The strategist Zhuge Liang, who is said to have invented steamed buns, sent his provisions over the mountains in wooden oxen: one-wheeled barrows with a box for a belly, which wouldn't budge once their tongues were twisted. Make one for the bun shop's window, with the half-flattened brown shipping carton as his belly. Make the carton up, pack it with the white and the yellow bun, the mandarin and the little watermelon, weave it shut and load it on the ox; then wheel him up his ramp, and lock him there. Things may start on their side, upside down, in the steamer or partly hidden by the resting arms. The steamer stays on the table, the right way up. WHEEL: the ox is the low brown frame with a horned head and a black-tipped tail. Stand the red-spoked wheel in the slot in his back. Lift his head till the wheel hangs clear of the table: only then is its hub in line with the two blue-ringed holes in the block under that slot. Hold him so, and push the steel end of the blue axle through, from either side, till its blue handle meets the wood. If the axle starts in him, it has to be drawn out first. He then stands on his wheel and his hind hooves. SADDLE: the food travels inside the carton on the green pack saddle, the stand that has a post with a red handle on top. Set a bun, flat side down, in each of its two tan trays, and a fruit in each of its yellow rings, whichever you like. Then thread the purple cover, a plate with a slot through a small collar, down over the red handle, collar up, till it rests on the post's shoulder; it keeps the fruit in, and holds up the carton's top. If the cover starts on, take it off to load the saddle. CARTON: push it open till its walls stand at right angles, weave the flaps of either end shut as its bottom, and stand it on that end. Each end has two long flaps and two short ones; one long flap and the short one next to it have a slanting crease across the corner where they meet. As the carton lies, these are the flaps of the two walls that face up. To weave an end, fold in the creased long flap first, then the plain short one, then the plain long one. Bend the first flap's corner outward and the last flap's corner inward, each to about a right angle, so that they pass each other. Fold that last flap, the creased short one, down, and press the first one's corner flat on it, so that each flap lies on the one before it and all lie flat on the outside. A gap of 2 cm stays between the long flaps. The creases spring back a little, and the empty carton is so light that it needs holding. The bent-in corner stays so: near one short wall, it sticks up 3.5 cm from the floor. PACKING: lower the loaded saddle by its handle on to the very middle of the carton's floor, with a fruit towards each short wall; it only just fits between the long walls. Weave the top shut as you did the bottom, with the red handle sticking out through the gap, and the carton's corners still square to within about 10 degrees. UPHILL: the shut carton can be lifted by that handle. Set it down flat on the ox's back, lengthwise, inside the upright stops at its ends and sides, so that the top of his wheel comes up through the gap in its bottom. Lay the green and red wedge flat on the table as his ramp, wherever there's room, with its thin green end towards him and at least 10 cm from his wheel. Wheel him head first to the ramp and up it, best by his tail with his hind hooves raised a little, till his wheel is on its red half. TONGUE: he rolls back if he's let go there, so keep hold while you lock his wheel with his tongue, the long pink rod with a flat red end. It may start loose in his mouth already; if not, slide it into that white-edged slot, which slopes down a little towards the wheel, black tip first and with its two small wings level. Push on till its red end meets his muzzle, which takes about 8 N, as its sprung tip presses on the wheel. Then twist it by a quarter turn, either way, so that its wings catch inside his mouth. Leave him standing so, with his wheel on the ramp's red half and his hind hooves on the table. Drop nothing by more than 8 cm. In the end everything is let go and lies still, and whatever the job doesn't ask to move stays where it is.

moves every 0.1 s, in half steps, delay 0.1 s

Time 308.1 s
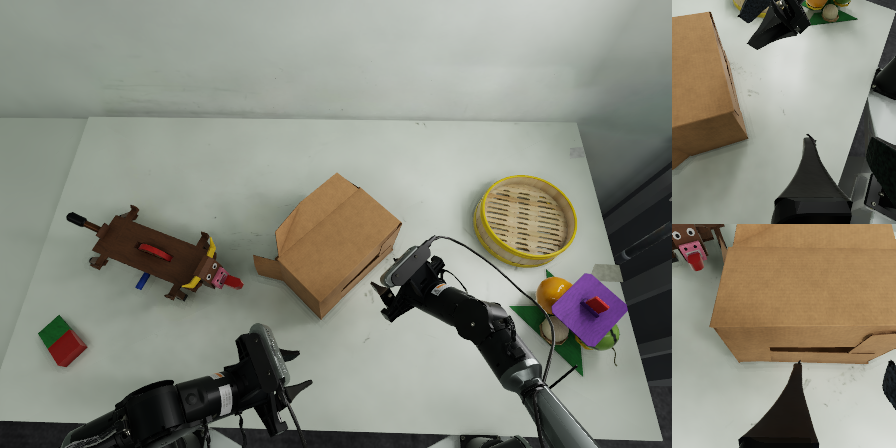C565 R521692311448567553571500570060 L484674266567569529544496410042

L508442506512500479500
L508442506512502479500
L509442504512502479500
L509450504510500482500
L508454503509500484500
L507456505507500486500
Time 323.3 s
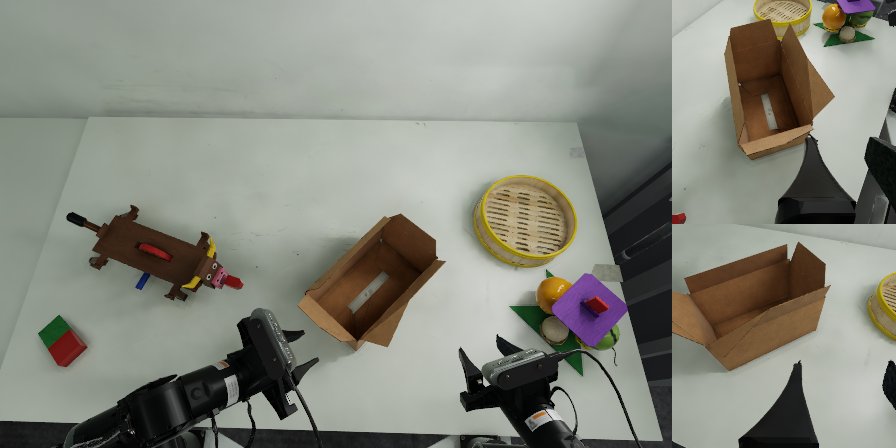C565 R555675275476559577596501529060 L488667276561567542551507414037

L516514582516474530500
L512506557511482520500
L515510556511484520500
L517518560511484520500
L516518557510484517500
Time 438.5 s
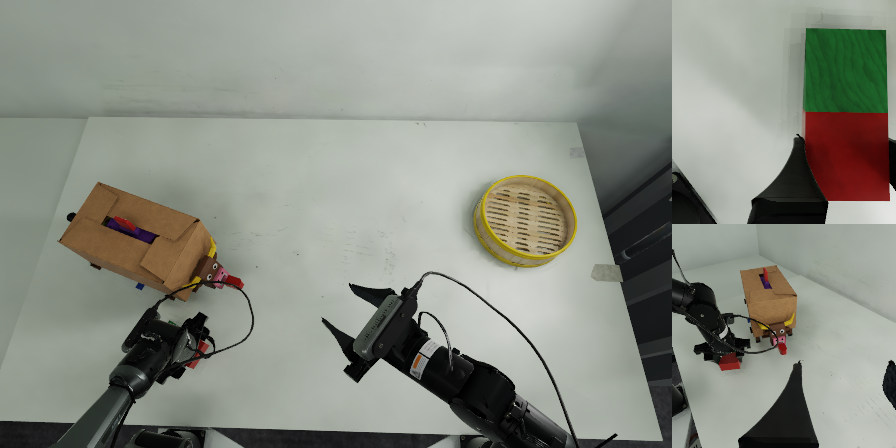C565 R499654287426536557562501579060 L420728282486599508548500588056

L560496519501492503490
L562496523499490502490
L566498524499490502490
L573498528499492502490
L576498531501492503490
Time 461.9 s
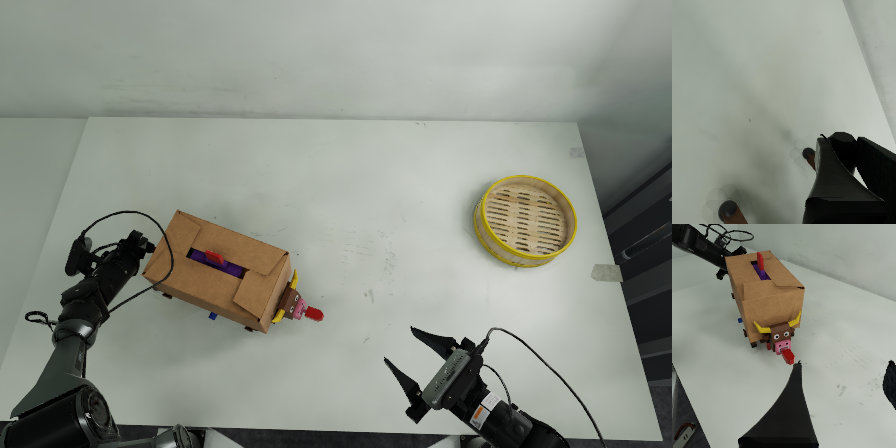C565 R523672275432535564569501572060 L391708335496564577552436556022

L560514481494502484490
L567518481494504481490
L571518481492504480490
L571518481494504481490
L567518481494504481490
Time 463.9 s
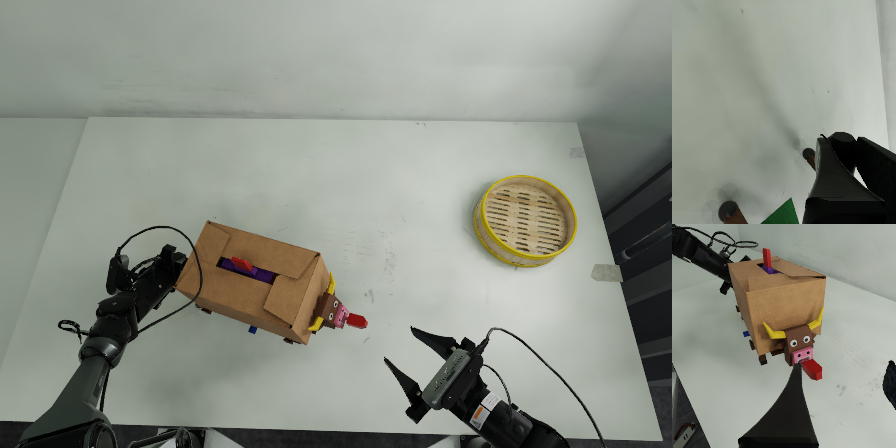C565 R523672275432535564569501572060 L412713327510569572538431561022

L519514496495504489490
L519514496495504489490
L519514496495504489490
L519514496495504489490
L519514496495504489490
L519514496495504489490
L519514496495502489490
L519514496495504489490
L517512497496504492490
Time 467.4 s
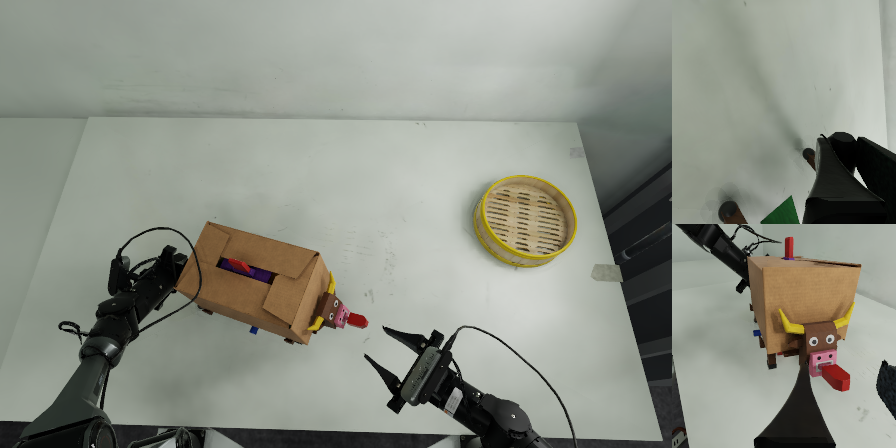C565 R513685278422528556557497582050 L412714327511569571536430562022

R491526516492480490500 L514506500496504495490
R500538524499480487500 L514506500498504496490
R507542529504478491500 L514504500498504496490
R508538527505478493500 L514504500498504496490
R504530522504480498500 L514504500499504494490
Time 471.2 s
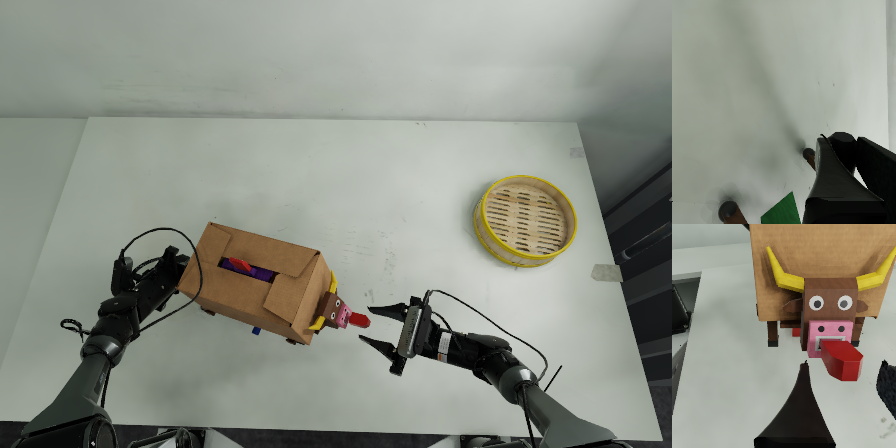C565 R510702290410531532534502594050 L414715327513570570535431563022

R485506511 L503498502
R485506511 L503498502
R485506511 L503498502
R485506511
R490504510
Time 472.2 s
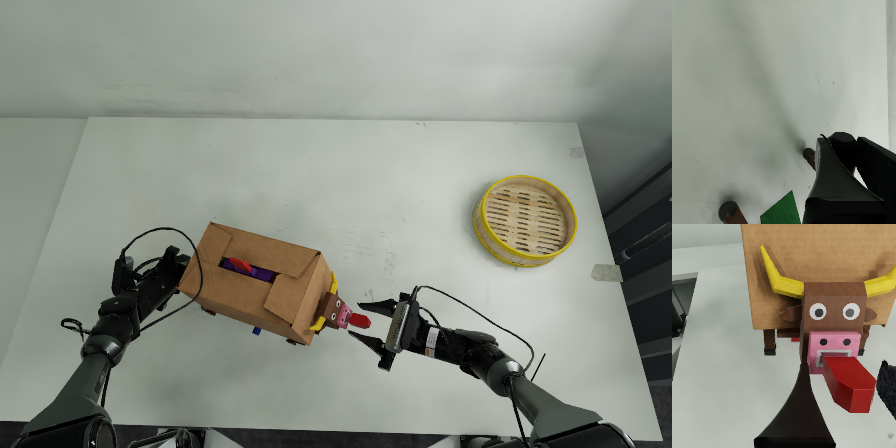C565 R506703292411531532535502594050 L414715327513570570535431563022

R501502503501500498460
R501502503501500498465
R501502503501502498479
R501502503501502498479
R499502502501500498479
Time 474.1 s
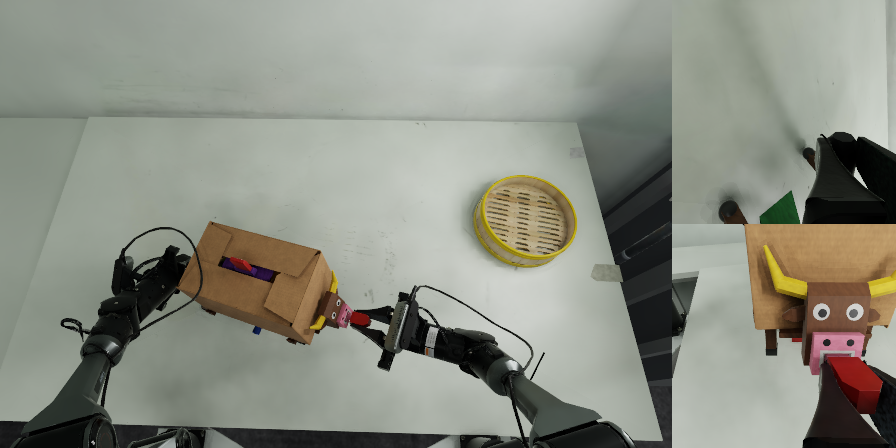C565 R506703292410531532534501594021 L414715327513570570535430563022

R493504503 L509516494
R491506506 L512522494
R487506505 L514526490
R487506505 L515526489
R485508504 L518524488496504499490
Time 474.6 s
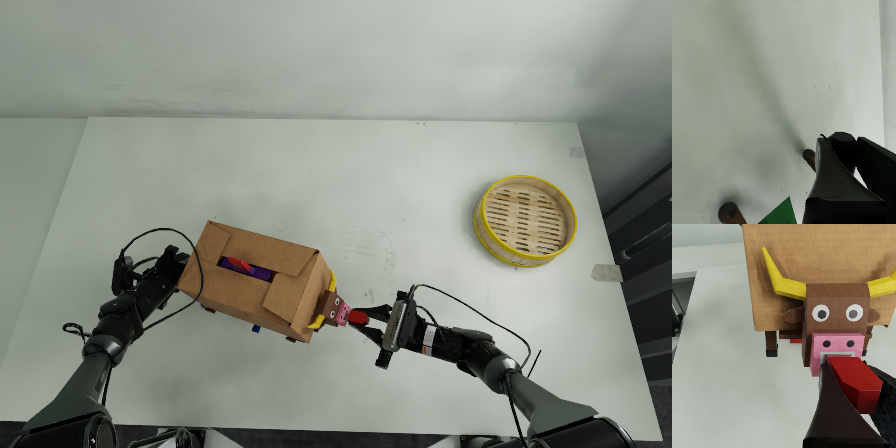C565 R505703293411531533535501594021 L413715328511568573535429561022

R485508504 L519524486494504498490
R485506504 L520524485492504497490
R483506503 L520524485492504497490
R483506503 L520524485492504497490
R486506503 L521524483492506497490
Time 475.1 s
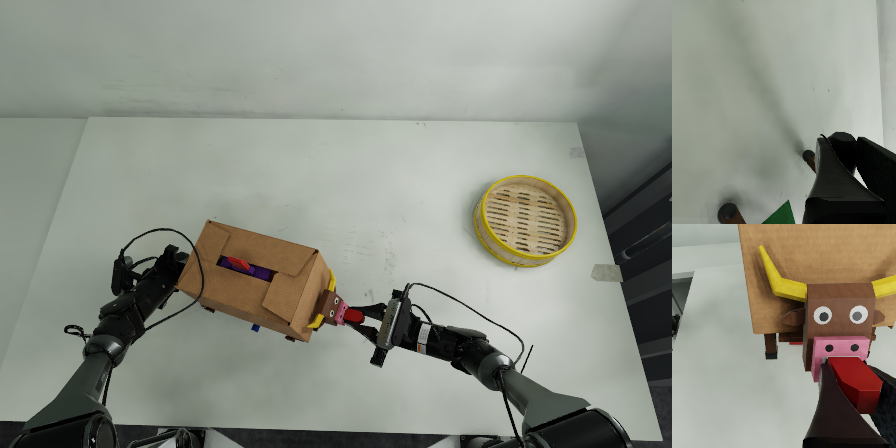C565 R502704294411531533535501594021 L413715328511568573535429561022

R490504500 L521524483492506497490
R493502500 L523524484492506497490
R493502500 L523524484492506497490
R493502500 L523524484493506495490
R493502500 L523524484493506495490
R494502498 L524524483492506497490
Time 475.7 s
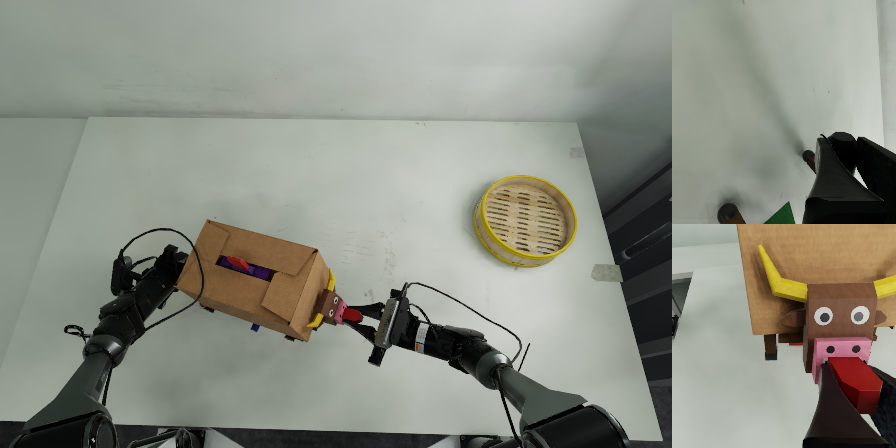C565 R502704294411531533535501593021 L412715328510567573535429561022

R494502498 L524524483492506497490
R494502498 L524524483491506496490
R494502498 L524524483492506494490
R494502498 L524524483493506495490
R494502498 L524524483493506495490
R494502498 L524524483492506497490
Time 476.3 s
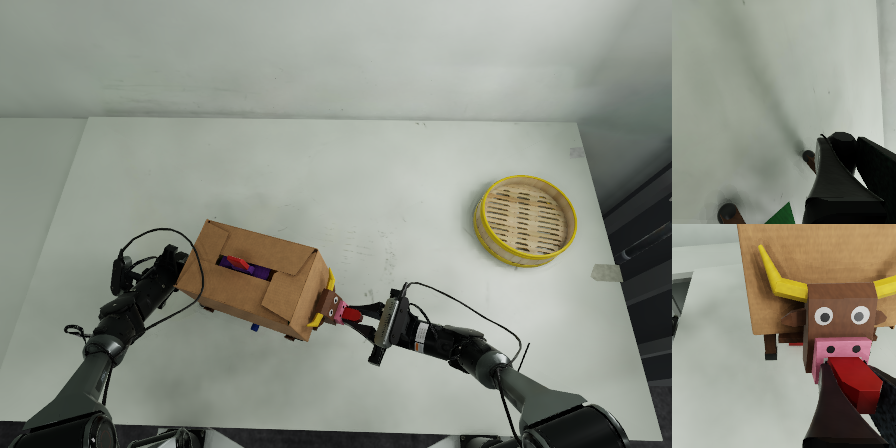C565 R502704294411531533535501594021 L412715328510567573535429561022

R494502498 L524524483492506497490
R494502498 L524524483491506496490
R494502498504498498490 L525522485492506494490
R494502498508496496490 L525520488493506495490
R494502498517494493490 L528520488493506495490
R494502498524490490490 L528520488493506495490
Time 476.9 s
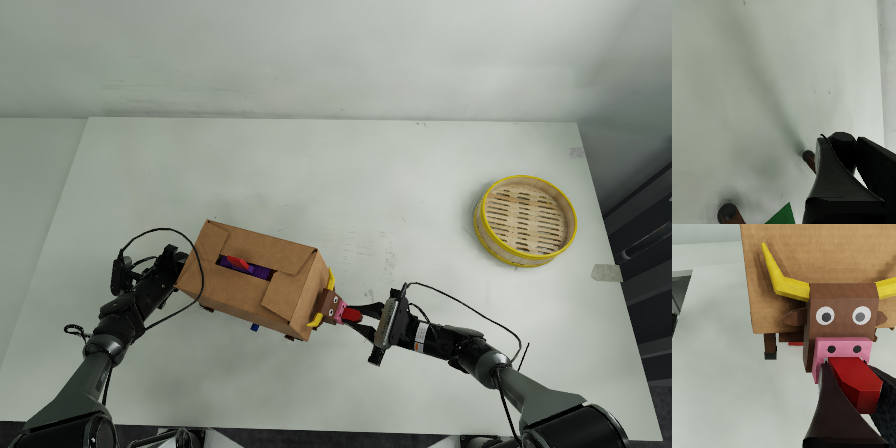C565 R502704294411531533534497594021 L412715328510568573534429561022

R494502498534488487490 L528520488493506495490
R494502498537486485490 L528520488493508495490
R494502498543484484490 L526520487493508495490
R496502499544484482490 L526522487492506494490
R496502499544484482490 L526522487493506493490
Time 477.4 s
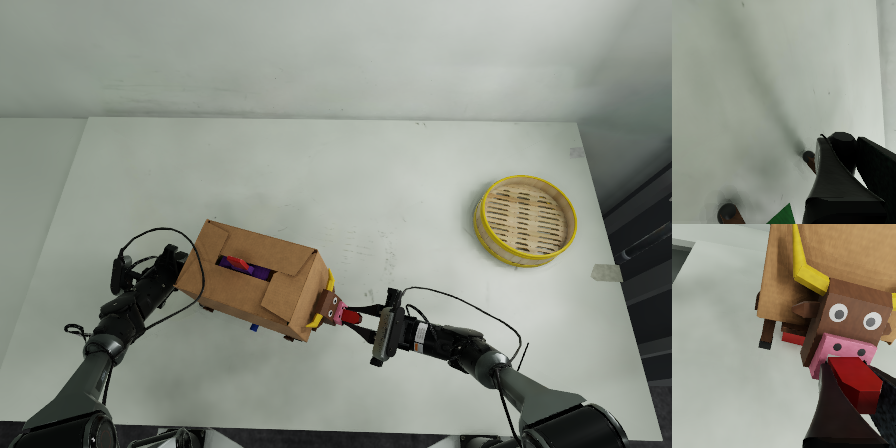C565 R502705294411531533524471593021 L412715329509568573535429561022

R496500499544484482490 L527520485492506494490
R496500499546484483490 L527520485492506494490
R497500501546484483490 L526522484493506493490
R496500502546484483490 L526522484493504493490
R496500502543484484490 L527524482493504493490
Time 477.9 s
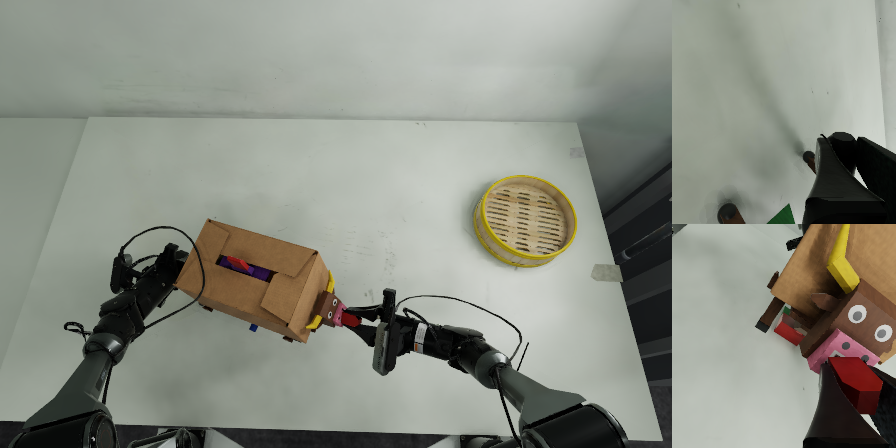C565 R502705294411531532509442581021 L412714329510568573537429561022

R498500503543486484490 L527524482491504492490
R498500503545486485490 L525526481491504492490
R498500503546486483490 L525526481491504492490
R498498503546486483490 L525526481491502492490
R498498503543486484490 L526528479491502492490
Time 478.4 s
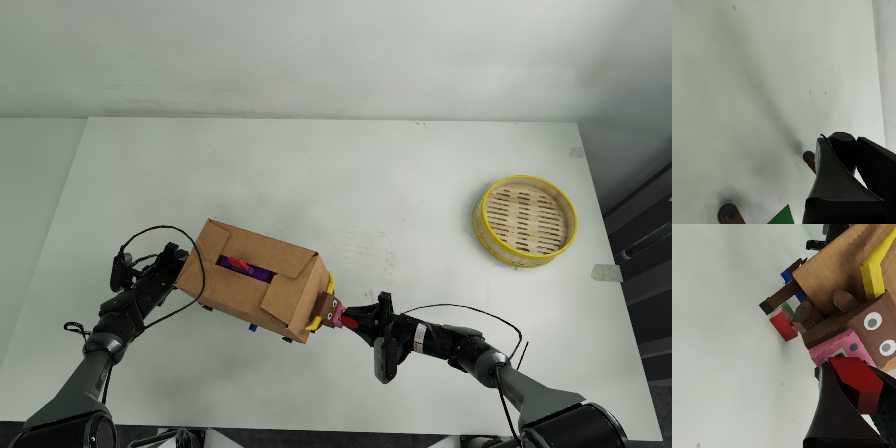C565 R501705294410531532493420560021 L412714329510567573538429560022

R498498503543486484490 L526528479491502492490
R498498503545486485490 L526528479491502492490
R498498503545486485490 L525528478490502490490
R498498503545486485490 L525530478490502490490
R498496503545486485490 L526530477490502490490
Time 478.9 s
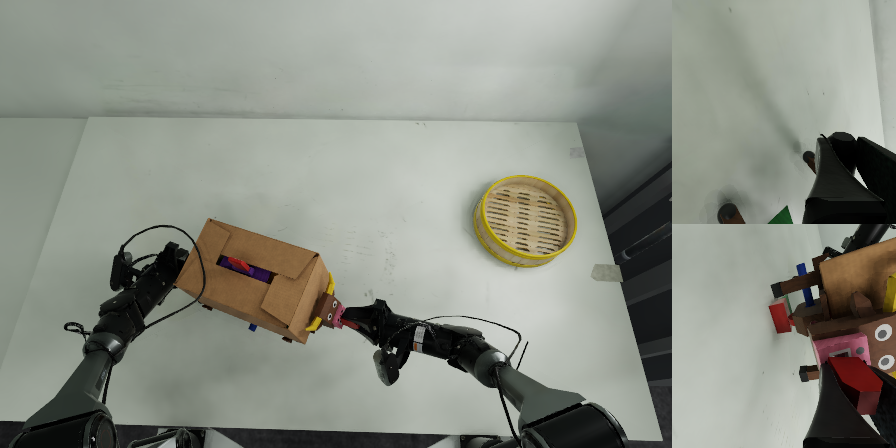C565 R501705294411532532478408532021 L412714330510567574538429559022

R498496503539486486490 L526530477488500489490
R501496503535488488490 L524532475488500489490
R501496503527492492490 L526532477488500489490
R499496502521494495490 L527532475489500488490
R499496502511496498490 L527532475489500488490
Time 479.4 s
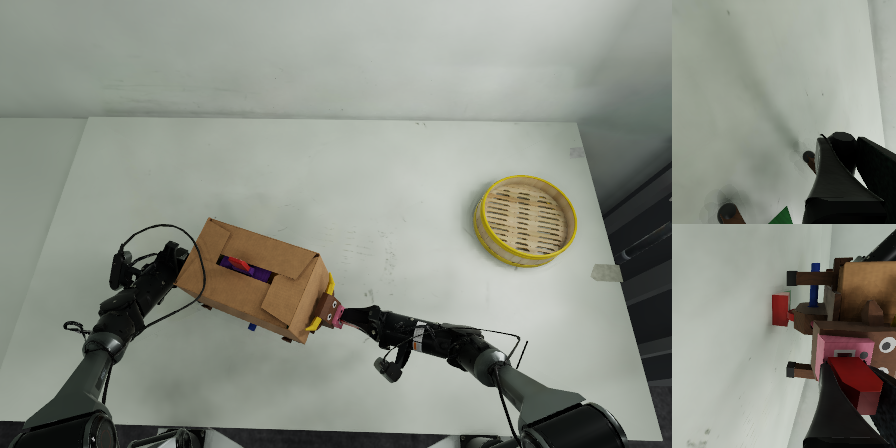C565 R501705294411532531469405508021 L412713330509567574539429559022

R499496502 L527534475488500489490
R499496502 L525534474488500489490
R497496501 L525534474488500489490
R498496499 L527534475488500489490
R500496500 L527534475489500488490
R499496502 L525534474489500488490
R499496502 L527534475488502489490
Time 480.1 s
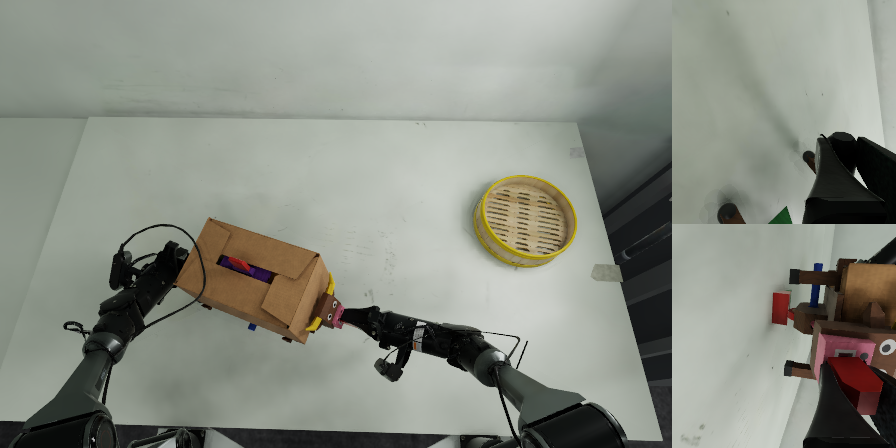C565 R501705294411532531468406505021 L412713330509566574539429559022

R498496499 L527534475488502489490
R498496499 L525534474488500489490
R498496499 L527534475489500488490
R498496499 L527534475489500488490
R498496499 L525534474488502489490
R498496499 L525534474488502489490
R498496499 L527534475488500489490
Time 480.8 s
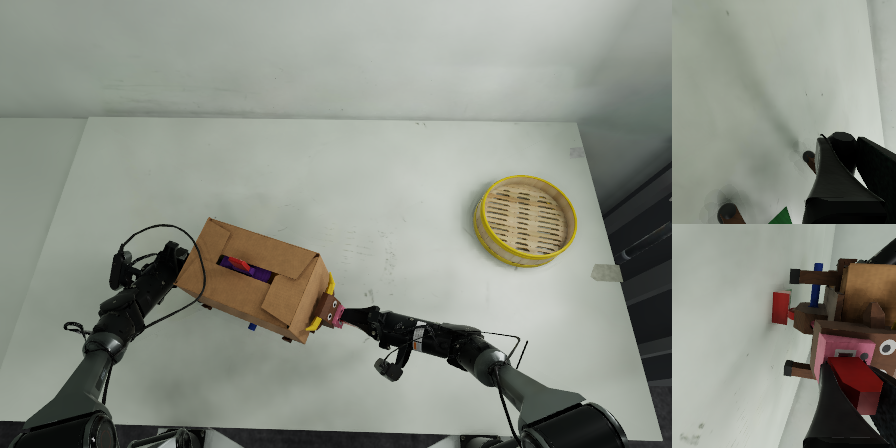C565 R501705294411532531468406505021 L412713330509566574539429559022

R500500500500500500490 L500500500500500500490
hold
L502504497
L505506496
L508506496
L508506496
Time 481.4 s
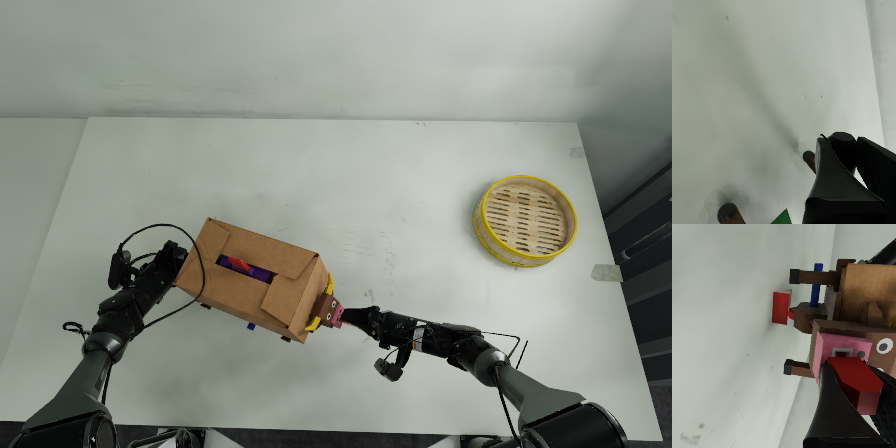C565 R501705294411532531467406505021 L412713330509566574540429558022

L508506496
L508506496
L508506496
L508506496
L508506496
L508506496
R500496500 L508510496
R500494500 L508512496
R501492498 L506516495
R501490498 L506518495
R501492498 L507518493
R501492498 L507516493
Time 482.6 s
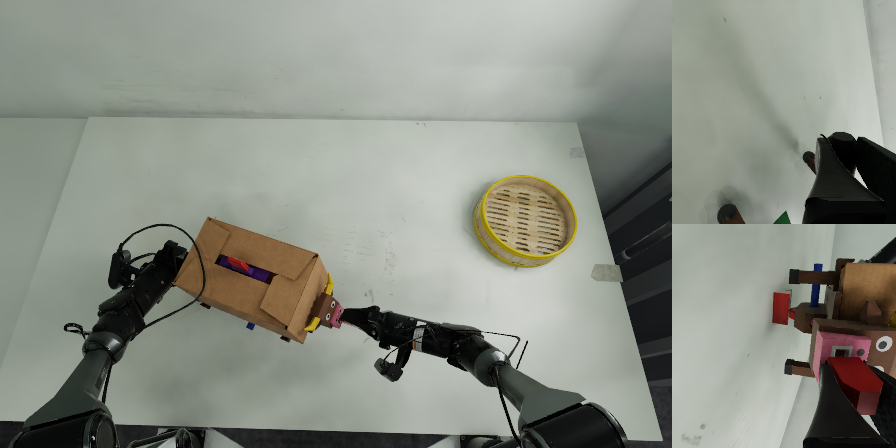C565 R501705294411533531468406506021 L412713331509565575540429558022

R501492498 L507516493
R501492498 L507516493
R501492498 L508516491
R501492498 L507516493
R501492498 L507516493
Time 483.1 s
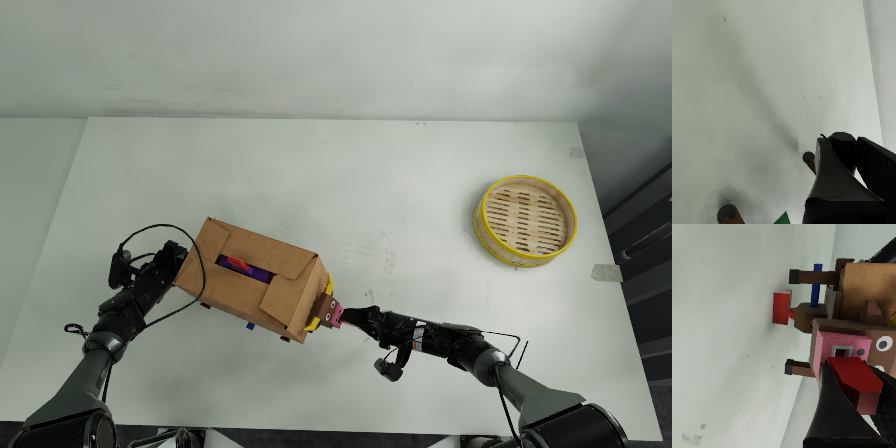C565 R501705294411533531467406506021 L412713331509565575540428557022

R500492500 L506516492
R500494500 L506516492
R500494500 L506516492
R500494500 L506516492
R500494500 L506516492
R500494500 L506516492
R500494500 L506516492
R500494500 L506516492
R500494500 L506516492
R500494500 L506514492
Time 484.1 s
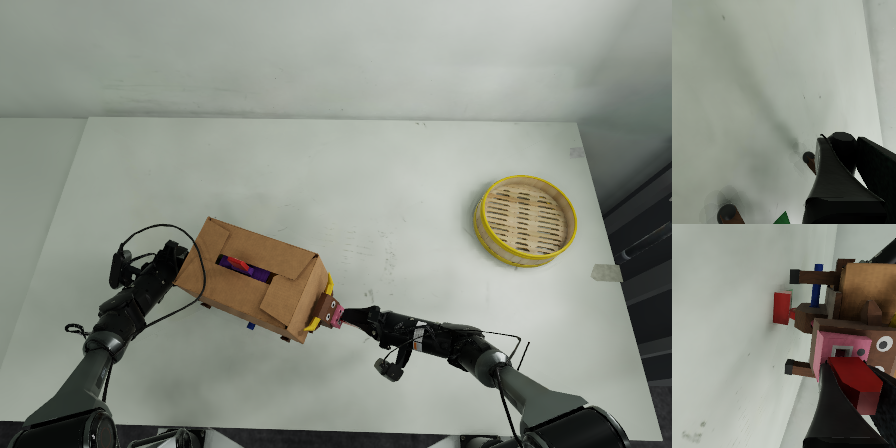C565 R501705294411534531467406506021 L412713331509565575540428557022

R500496500 L504514491
R500496500 L503514492
R498496499 L503514492
R498496499 L503514492
R500496500 L503514492
R500496500 L503514492
R500496500 L503514492
R498496499 L503512492
R498496499 L503512492
R498496499 L503512492497500498540
R498496499 L503514492497500498540
R498496499 L498512492496498499537
L483514493493492503518
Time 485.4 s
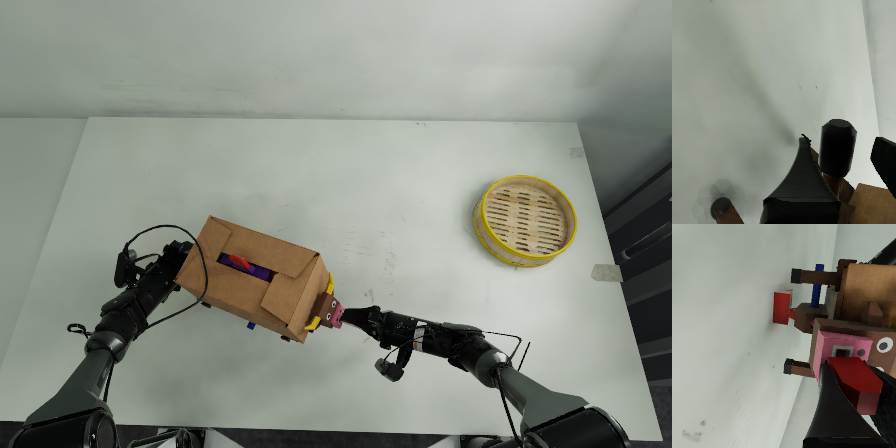C565 R502705294411534531466406506021 L416713331514564575540427555062

L478514492495490504500
L476512493495490504500
L473512493495490507500
L471512492495490504500
L466504486494490505500
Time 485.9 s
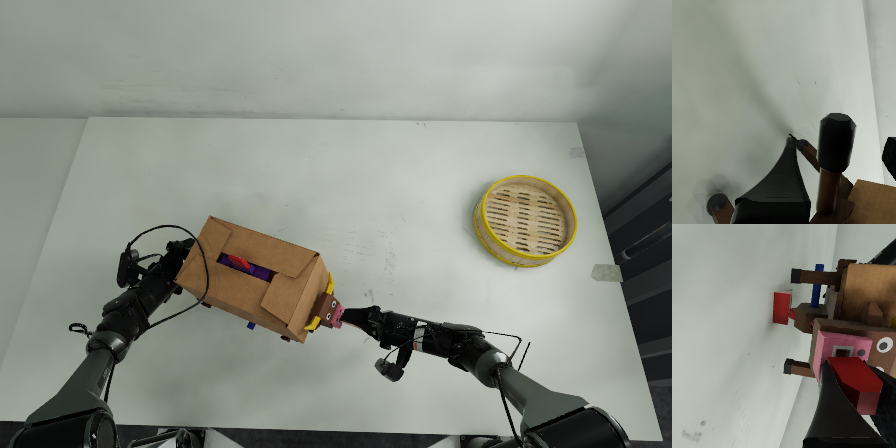C565 R502705294411534531467406506021 L416713331515565575540427555066

L459496479494490505500
L451480466497490505500
L442466460498490506500
L439460455498490506500
L438460452497490505500
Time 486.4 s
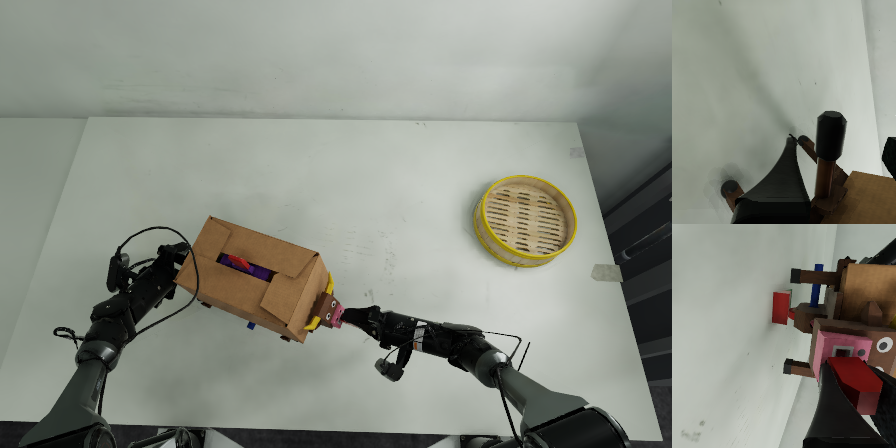C565 R502705294411533531467406506021 L413709325515566574540428556066

L442464460498490506500
L448466469499490504500
R500498500500500500529 L457476485501490506500
R500498500500500500529 L463482494503488507500
R502504501498500499523 L466488501503488507500
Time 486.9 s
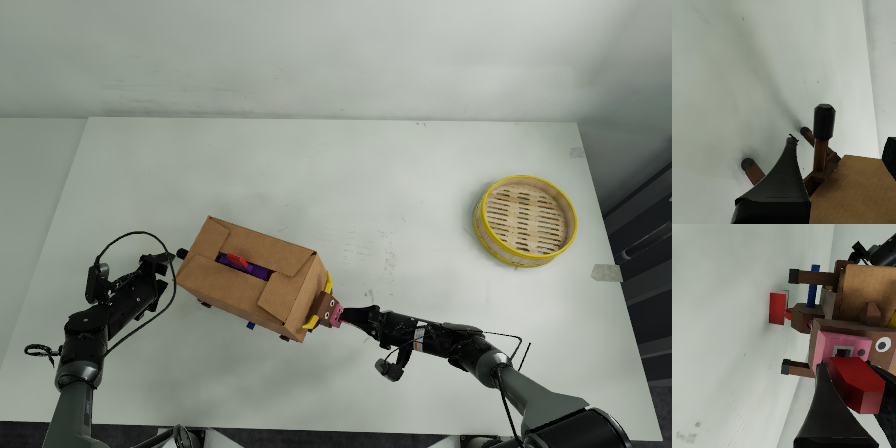C565 R501702293409529531470405503045 L409705319517567572540429558066

R507522505496502492505 L466490503504488508500
R507526507495504489500 L466490503504488508500
R507528507495504489500 L466490503504488508500
R507528507495504489500 L466490503504488508500
R518526503495504489500 L466490503504488508500
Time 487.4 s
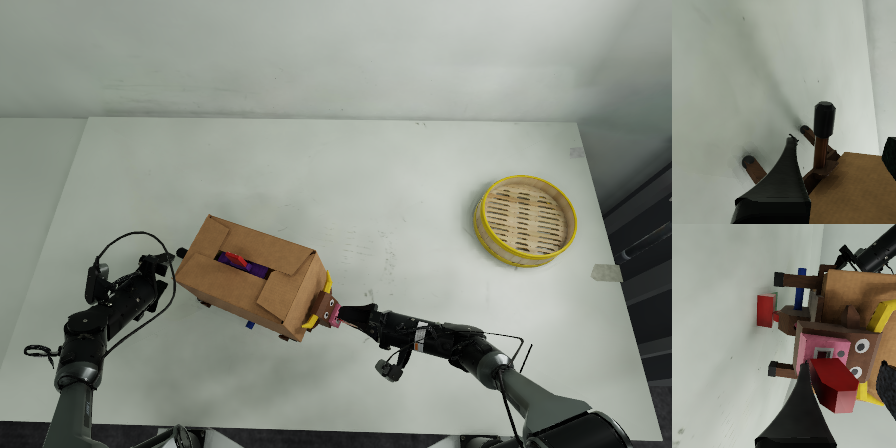C565 R500701293409528531472404503050 L409704319517568572540429558066

R527522499495504489500 L466490503504488508500
R542518492495502489500 L466490503504488508500
R547520484494502488500 L466490503504488508500
R540522484491500489500 L472492502503490507500
R535526485489502488500 L478494504502492504500
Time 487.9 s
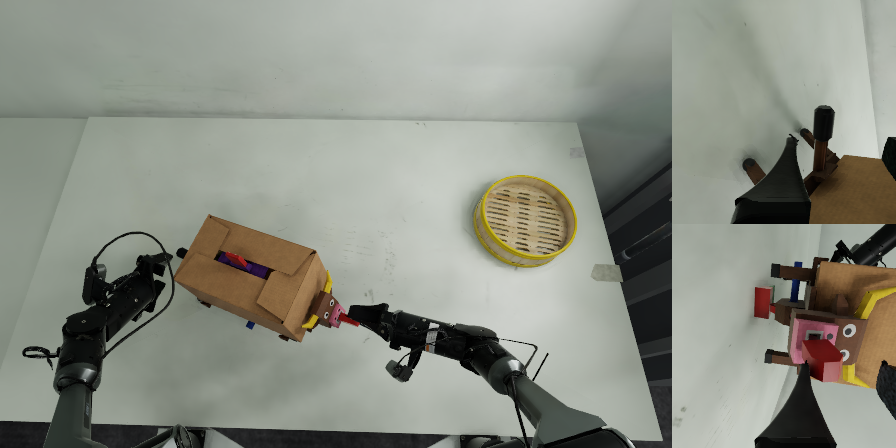C565 R506698292409526532472404501050 L407704319514567573539429558066

R534526487489502488500 L486496503501494503500
R534528490489502488500 L489496502
R530530492491502489500 L492498502
R525532493490502490500 L492498502
R522532493490504490500 L492498502
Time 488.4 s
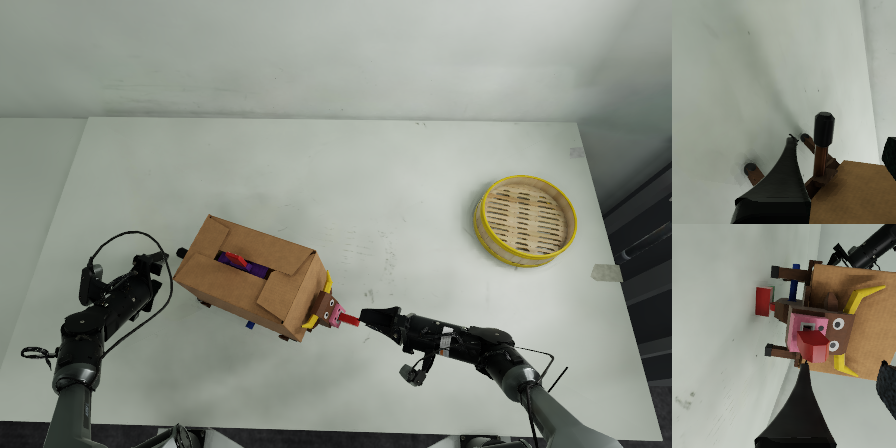C565 R511696291409526531472404500050 L406704319513567573539429559066

R523530494489504488500 L492498502
R525530493489504488500 L492498502
R523532494489504488500 L493498503
R518534495490504490500 L492498502
R514534497490504490500 L492498502
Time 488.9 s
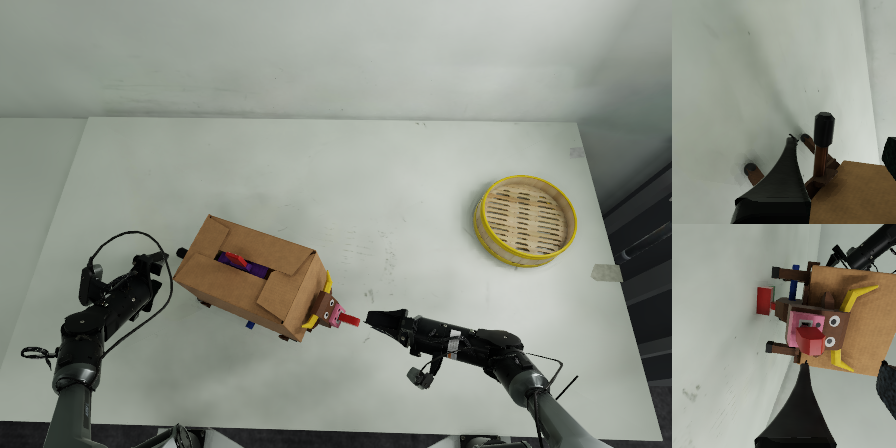C565 R513695289409527531472404501050 L406704319513567573539429559066

R510534500490504490500 L493498503
R509534501491504489500 L492498502
R509534501491504489500 L492498502
R509534501491504489500 L493498503
R509536501491504489500 L493498503
R509536501491504489500 L493498503
R509536501491504489500 L493498503
R509536501491504489500 L492498502
R509536501491504489500 L494498501
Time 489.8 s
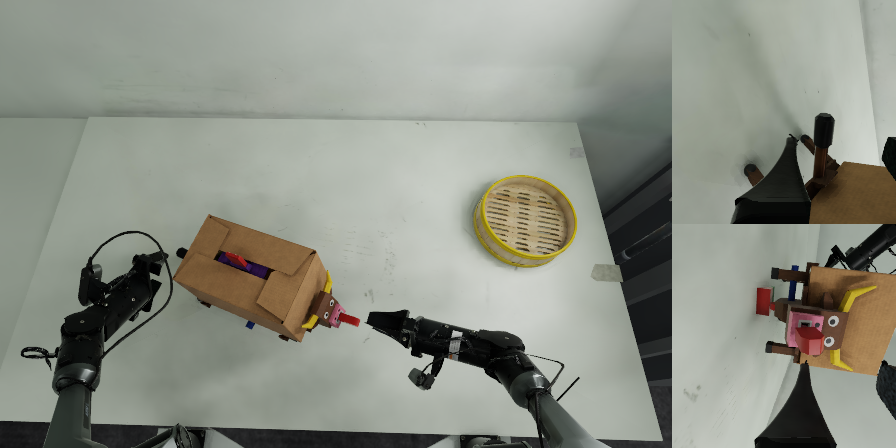C565 R514695289409527531472404501050 L406703319512567573539429559066

R509532501491504489500
R508524503491502492500
R505516503493502495500
R503512502
R504508505
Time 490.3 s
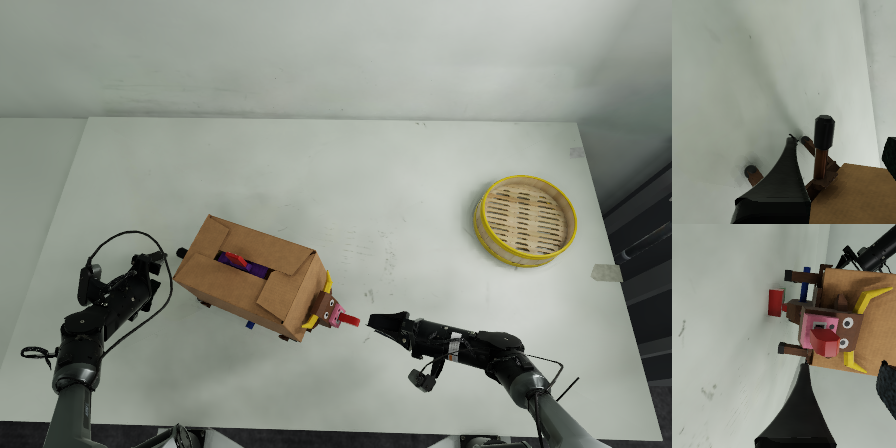C565 R514698289410531531468405504050 L405703319511567573539429559066

R504508505
R504508505
R504508505
R502508504
R502508504
R502508504
R502506504
R501506503
R501504503
R501506503
R501504503
R501504503
R501504503
R501504503
R501504503
R502504501
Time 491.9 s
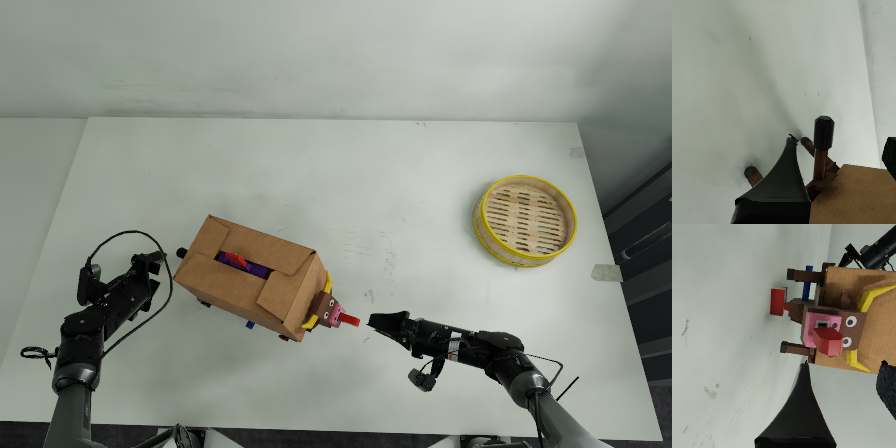C565 R515699289411532531468405505050 L405703319511567573539429559066

hold
hold
hold
hold
hold
